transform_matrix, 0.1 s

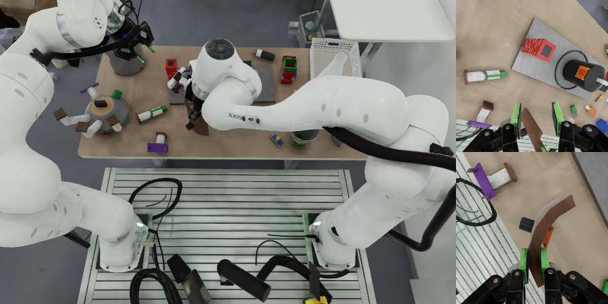R 333 114 193, 10 24 -97, 91 -41 -1, 14. L 504 287 301, 22 -29 -93, 51 -78 37, 40. Camera -192 25 1009, 43 -2 -91, 0 -100 2
right matrix: 0.395 0.914 0.095 0.333 0.881 -0.406 0.242 0.114 0.259 -0.012 -0.966 0.193; gripper: 0.014
left matrix: 0.833 0.506 0.224 0.504 0.552 -0.781 -0.292 0.287 0.027 0.367 -0.930 0.301; gripper: 0.040

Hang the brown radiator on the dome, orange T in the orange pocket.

right matrix: 0.499 0.858 0.122 0.378 0.829 -0.514 0.222 0.134 0.253 -0.010 -0.967 0.236; gripper: 0.000
left matrix: 0.833 0.506 0.223 0.504 0.553 -0.781 -0.292 0.287 0.027 0.367 -0.930 0.301
